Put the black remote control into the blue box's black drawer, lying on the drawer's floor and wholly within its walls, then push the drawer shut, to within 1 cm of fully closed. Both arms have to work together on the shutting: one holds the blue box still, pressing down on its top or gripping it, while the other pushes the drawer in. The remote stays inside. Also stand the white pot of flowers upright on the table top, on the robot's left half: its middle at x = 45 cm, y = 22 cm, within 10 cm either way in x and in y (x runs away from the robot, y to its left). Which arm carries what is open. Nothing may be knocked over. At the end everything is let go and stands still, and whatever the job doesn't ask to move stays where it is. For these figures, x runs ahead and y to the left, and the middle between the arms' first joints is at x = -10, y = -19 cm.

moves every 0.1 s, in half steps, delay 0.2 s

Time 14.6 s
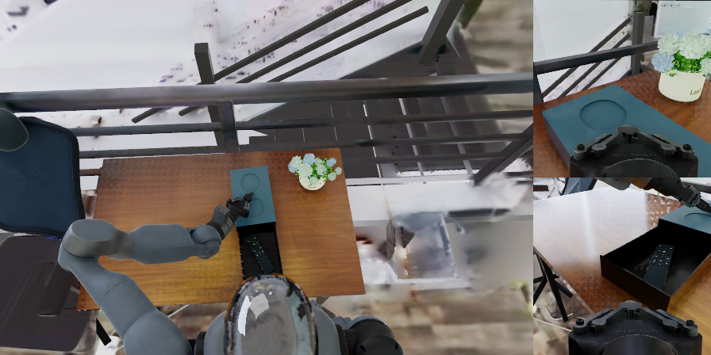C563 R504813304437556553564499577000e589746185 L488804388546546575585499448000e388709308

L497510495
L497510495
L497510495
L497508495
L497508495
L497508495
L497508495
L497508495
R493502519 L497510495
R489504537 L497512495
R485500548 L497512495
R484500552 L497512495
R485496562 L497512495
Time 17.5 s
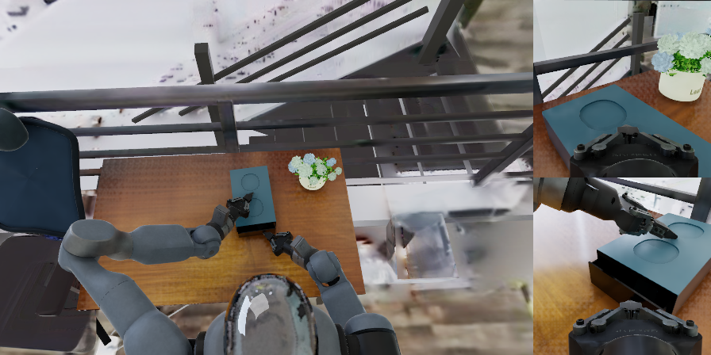C563 R496813352437556554565499576000e582782230 L488804388547546576585499448000e388710308

R494498513 L497512495
R495498509e511500520 L497512495
R495498509e515500518 L497512495
R499500510 L497512495
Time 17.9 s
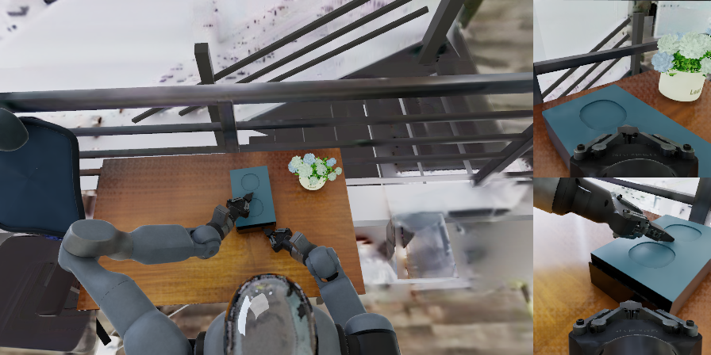C563 R495813355437556554565499576000e581783233 L488804388547546576585499448000e388710308

R499500510 L497512495
R501500508 L497512495
R501498506 L497512495
R501496506 L497512495
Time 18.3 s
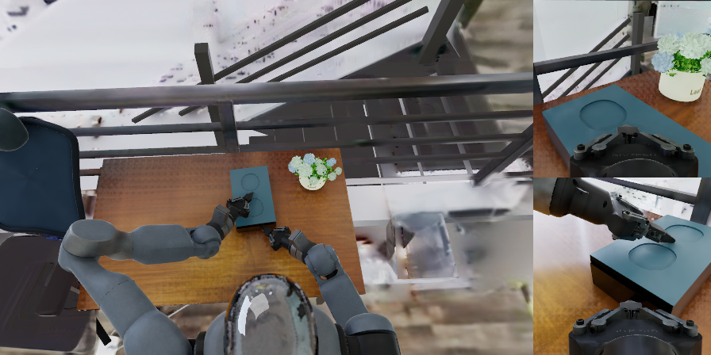C563 R495814356437556553564500577000e583783236 L488804389547546576585500448000e388710308

R503496507 L497512495
R503496507 L497512495
R503496507 L497512495
R503496505 L497512493
R501496504 L497512493
R501496504 L497512493
R501496504 L497512493
R501496504 L497512495
R501496504 L497512493
R501498504 L497512493
R511490479 L497512493
R519482454 L497512493
R520482430 L501496494498500502514
R517480426 L507482495498500502505
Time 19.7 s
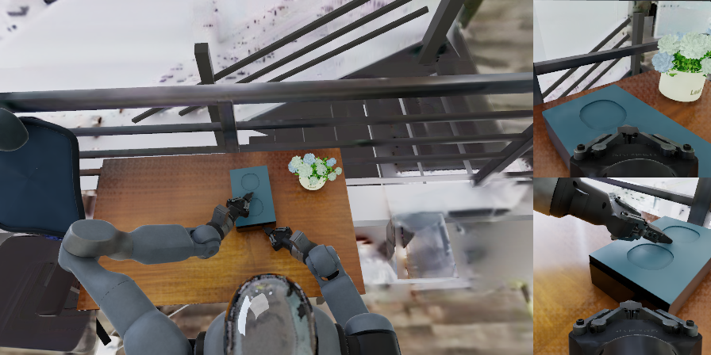C563 R496812355437556554565499576000e584782233 L488804389547546576585500448000e388710308

R519480426 L511470496
R509486451 L510470501
R517486454 L528460502507500495522
R531482444 L543454498509500495523
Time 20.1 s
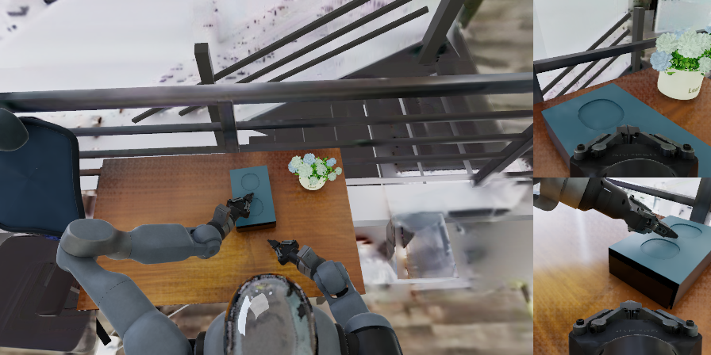C563 R501809342437556554565499576000e589776220 L488802387546549575585500448002e388708308

R536482433498502502500 L559446495509504493516e507510507
R521488453 L543458496507504493505e502510500
R532488462498502502500 L545476497509502493540
R550482465498504500500 L561480495511504492540
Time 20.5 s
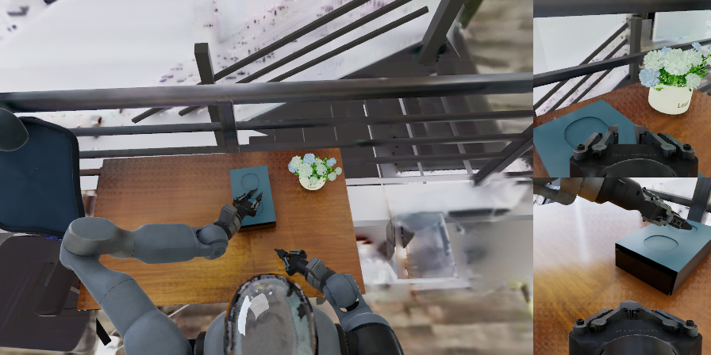C563 R507805333438556555566499575000e593767209 L495795387547544576585500447023e390709310

R559484458498506500500 L578482489514506490531
R537488469 L547484499511502494513e519534511
R541494480496504499500 L548494501507502493533e521540509
R556488488498506502500 L555496508509500493530
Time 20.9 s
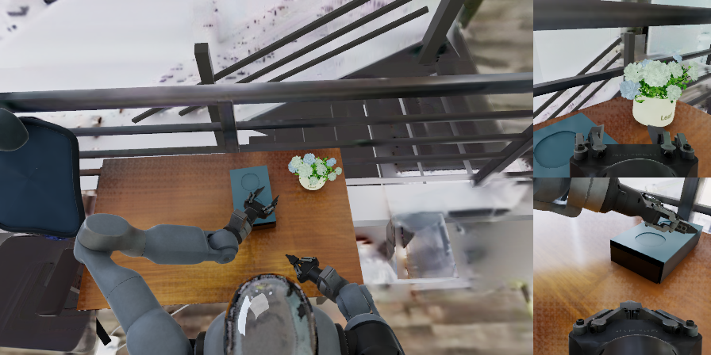C563 R517802327440555558569499573000e596758199 L507793385551537578584500445064e395714314

R568488490498508500500 L570500504509502493520
R546496491 L548496505507502493506
R543492494498504500500 L539504512505500495510e525534508
R557490498500506502500 L544510517505500497509e533540509
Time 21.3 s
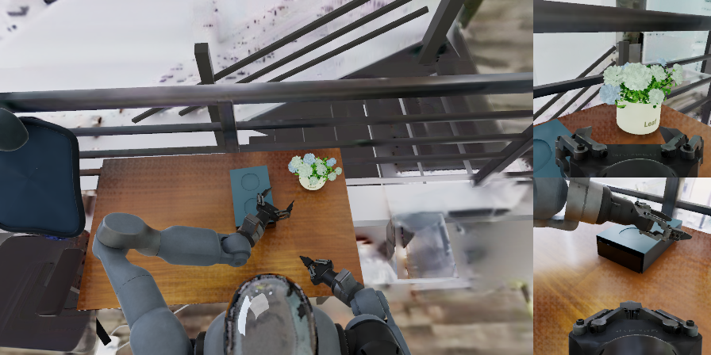C563 R529800326443556560572499569000e597751193 L518795384553532579583500444094e402722317

R569494500498510500500 L555514514505502497507
R547500497496508499500 L534506515
R545498497498506502500 L524502516
R559494497498508502500 L522500515
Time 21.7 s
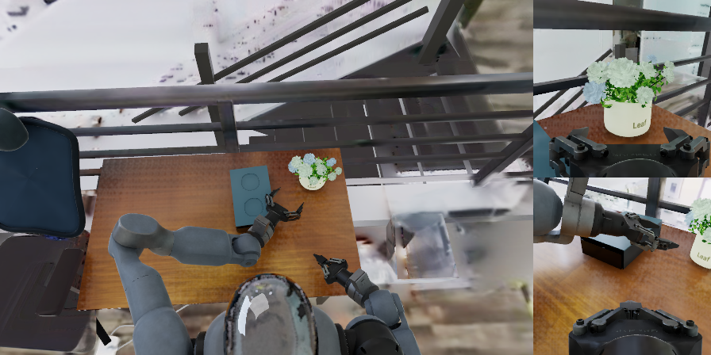C563 R541797327447556564576498565000e596747190 L526799386554530579582500443103e408729320

R573496499498510500500 L526502514
R547498499e505484493 L516498513
R547500499498506502500e509484495 L509492509e505512497
R559496499498508502500 L505490507e499510496
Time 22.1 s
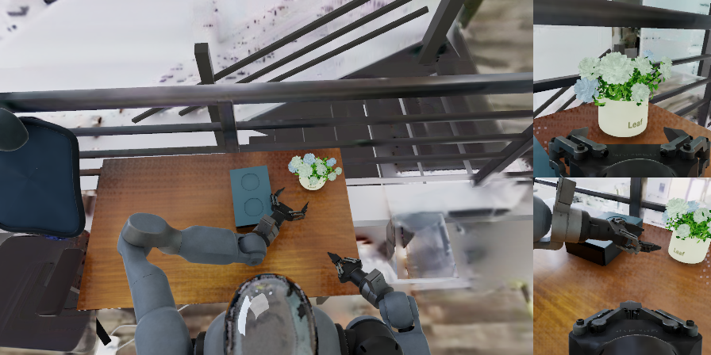C563 R553795328450555567580499561000e595744188 L530802387554529579582500443103e413731321

R571496498496510499500 L501490504
R547498497496506499500 L499488506
R543500498498506500500 L501488506
R547498499498506502500 L501488506
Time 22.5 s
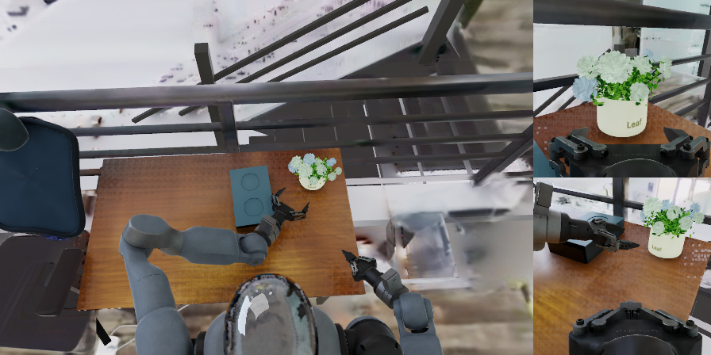C563 R565793329454555570583499556000e596742187 L531802387554529579582500443103e413733320

R547498497498506502500 L501490504
R537500495 L501492504
R525500496498502502500 L502496502
R521502497498504500500
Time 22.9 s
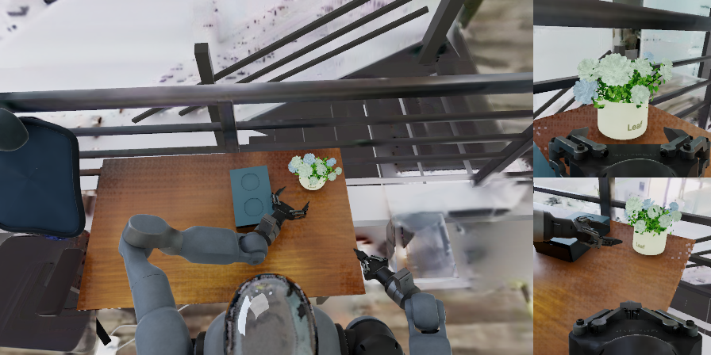C563 R574792330457555571585499552000e596742187 L531801388554528579582500443103e413733320

R515502496
R513502494
R511502494
R509502495498502502500
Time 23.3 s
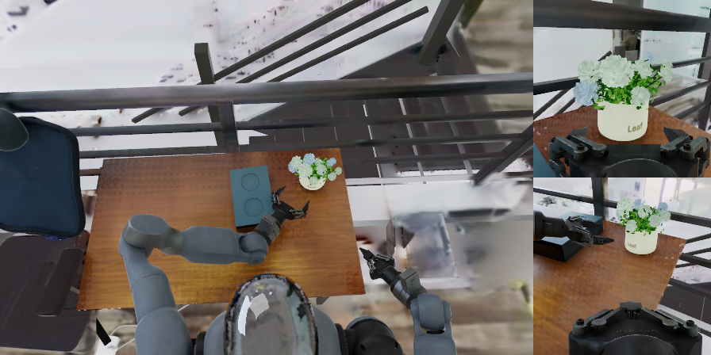C563 R579791331459555573586498550000e596742187 L531801388554528579583500444103e413733320

R509504495
R509504495
R509502495
R503502496
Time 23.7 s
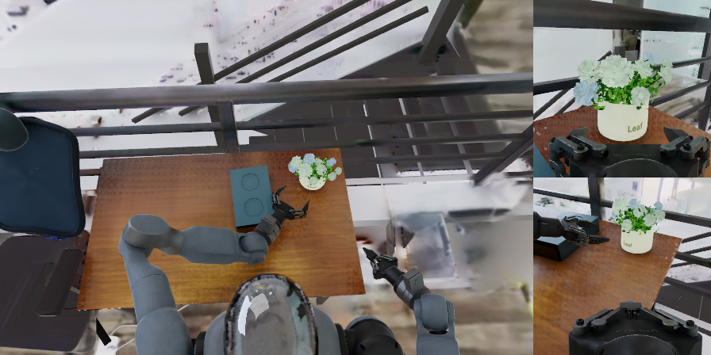C563 R581791331460555573587498549000e596742187 L531801388554528579583500444103e413733320

R497502495
R495502495
R495502495
R495502495
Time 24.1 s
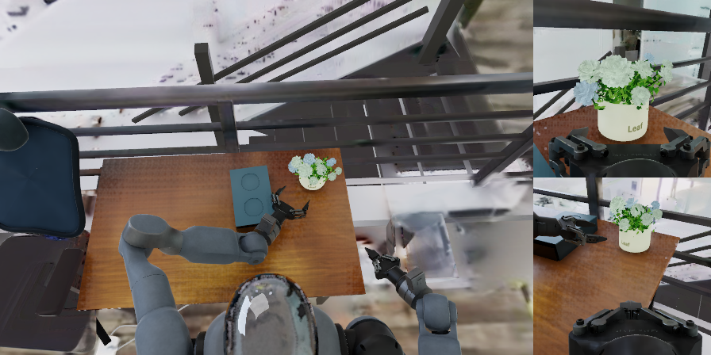C563 R582791331460555573587499549000e597742187 L531801388554528579583500444103e413733320

R495502495
R497502495
R496502497
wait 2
L512508518
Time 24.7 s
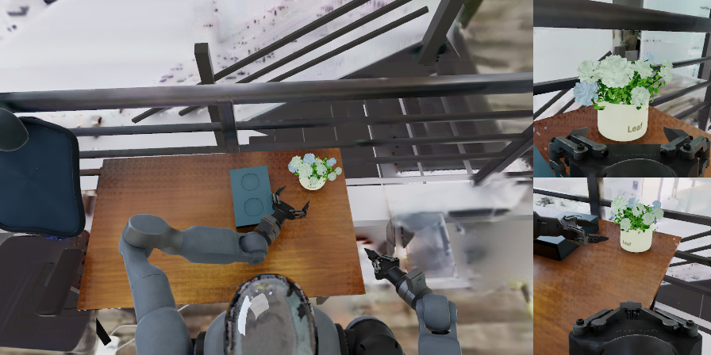C563 R582791330460556573587499549000e597741187 L531801388554528579583500444103e414733321

L525516536
L531522551
L532526559
L520520545e531528498
L516514543e523528495
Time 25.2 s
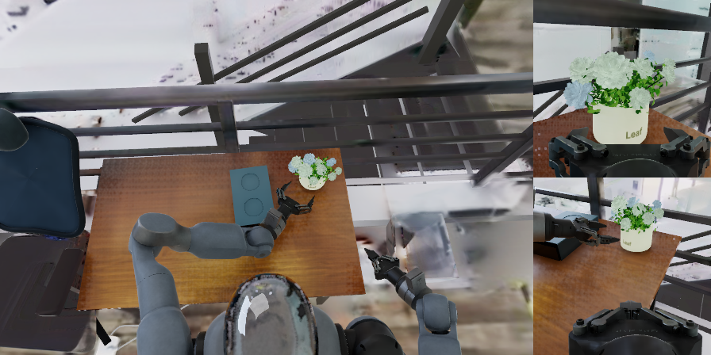C563 R582791330459556572587499549000e597741187 L537804395555528579582499443103e419735322

L518514541
L515508533
L508508525
L511508524
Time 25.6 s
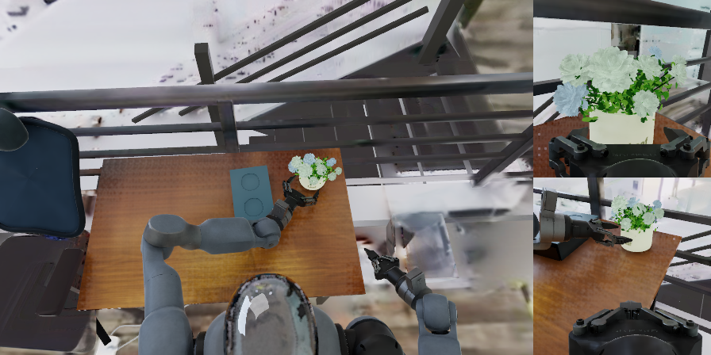C563 R582791330459556572587499549000e597741187 L542806403555527579582499443103e425739323

L508502515e509518493
L504504513e505520493
L502508514
L504504515
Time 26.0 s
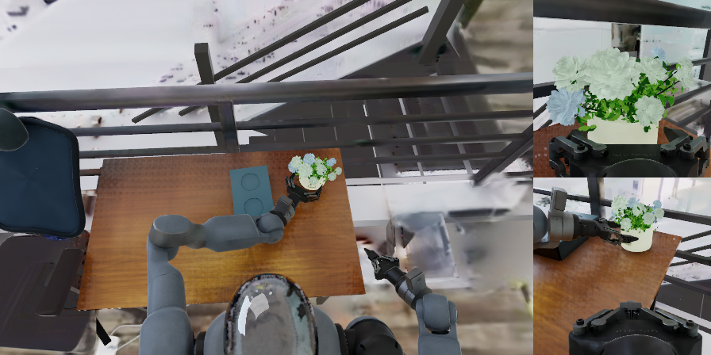C563 R582791330459556572587499549000e597741187 L545806407555528579582500443103e428741323

L503502508
L503502507
L505502509
L507502509e507516493
